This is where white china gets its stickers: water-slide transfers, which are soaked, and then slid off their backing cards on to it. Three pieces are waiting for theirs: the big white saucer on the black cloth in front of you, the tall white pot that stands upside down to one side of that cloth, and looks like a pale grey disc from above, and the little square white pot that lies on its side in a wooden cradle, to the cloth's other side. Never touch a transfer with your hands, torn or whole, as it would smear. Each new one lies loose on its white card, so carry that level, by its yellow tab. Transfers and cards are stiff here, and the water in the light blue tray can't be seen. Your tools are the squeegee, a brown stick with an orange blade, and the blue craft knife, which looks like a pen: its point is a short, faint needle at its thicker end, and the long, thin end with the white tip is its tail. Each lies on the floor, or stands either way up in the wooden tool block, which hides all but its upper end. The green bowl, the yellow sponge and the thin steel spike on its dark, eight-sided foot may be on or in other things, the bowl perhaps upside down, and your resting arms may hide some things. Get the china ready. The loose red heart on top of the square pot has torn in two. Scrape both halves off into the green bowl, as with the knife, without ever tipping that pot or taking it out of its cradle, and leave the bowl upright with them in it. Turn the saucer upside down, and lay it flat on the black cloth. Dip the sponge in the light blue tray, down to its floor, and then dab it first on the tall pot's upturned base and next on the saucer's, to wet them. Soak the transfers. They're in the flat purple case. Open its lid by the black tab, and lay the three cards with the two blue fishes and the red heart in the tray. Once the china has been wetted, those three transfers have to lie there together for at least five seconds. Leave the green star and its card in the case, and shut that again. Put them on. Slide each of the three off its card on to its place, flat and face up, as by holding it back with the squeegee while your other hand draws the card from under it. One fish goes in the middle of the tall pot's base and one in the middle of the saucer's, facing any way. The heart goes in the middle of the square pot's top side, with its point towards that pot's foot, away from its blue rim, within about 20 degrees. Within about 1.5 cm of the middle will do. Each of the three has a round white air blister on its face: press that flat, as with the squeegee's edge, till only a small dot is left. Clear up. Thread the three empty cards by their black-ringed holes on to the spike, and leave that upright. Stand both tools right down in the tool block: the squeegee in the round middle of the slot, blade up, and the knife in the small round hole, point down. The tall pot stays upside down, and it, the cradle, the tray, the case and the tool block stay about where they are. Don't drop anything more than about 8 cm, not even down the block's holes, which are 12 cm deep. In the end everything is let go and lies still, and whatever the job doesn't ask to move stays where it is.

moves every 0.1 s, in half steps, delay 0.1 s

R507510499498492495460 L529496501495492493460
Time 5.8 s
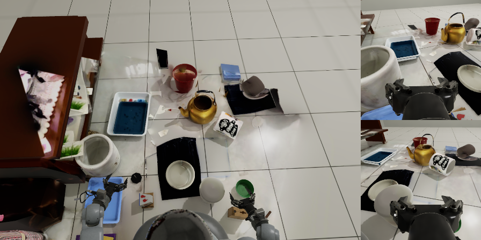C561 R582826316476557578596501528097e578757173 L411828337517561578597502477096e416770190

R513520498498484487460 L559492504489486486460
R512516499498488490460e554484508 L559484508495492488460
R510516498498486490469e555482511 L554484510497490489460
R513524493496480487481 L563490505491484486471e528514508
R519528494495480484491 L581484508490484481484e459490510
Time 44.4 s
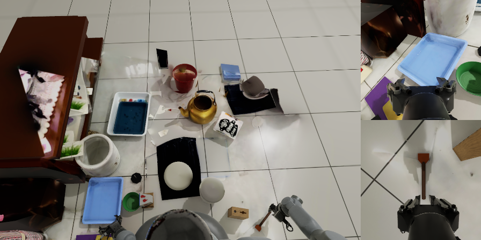C561 R644878289500600501429500571024e638728237 L390859275441574533569524569091e376745211

L488504453512464490500
L486504452511464492500
L489506447511464492500
L491504443512466490500e532498429
L491504439510466489500e540496415
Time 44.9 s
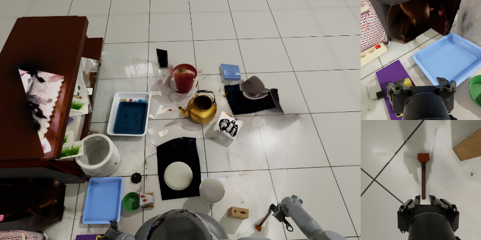C561 R644878289500600501429500571024e638728237 L388860263439576522544510589091e381746201

L493502458505478496500
L492500471506482497500
L493504465507478495500e538498445
L493506461505480496500e548500433
L496502473504486497500
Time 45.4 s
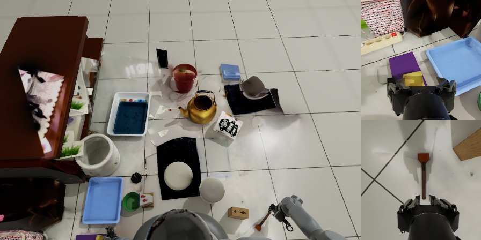C561 R644878289500600501429500571024e638728237 L386861252439578513525503597091e389746187

L494508486503492499500
L498514490503494499500e545512460
L498516487503494499500e558516454
L496516482501492498500
L492514489
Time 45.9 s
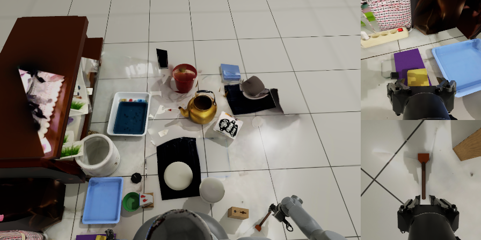C561 R644878289500600501429500571024e638728237 L386864249439579512519500598091e399748178

L494514490500496500500e543512473
L497514489e553514467
L498508487
L496502495
hold
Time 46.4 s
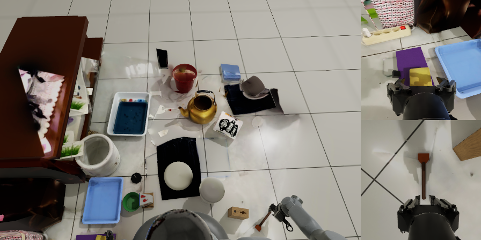C561 R644878289500600501429500571024e638728237 L385866248439579511518500598091e406750174

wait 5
L491512500500496500500
L486522502501492498500
L485522503502494501500e531520496
L493512501e535516489
L496512495
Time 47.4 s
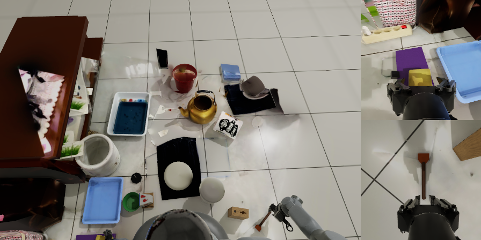C561 R644878289500600501429500571024e638728237 L383870248439579509514500599091e409752174

L490510502
L490512502
L490512502e517508498
L490512502e520510497
L493510501
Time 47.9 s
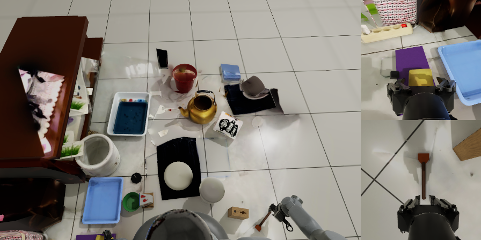C561 R644878289500600501429500571024e638728237 L381872248439579509514500599091e412754174

L495504502500498500460
L499500502501498498460
L502500501501500498464
L502500501500500500483
L502500501500500500490
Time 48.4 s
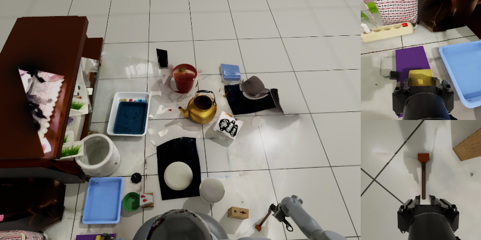C561 R644878289500600501429500571024e638728237 L380873248439579508513500599056e413754173

L502500501500500500490
L502500501500500500490
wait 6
L501466503
L500432504
L497420548503512499490
L499424585503520499490
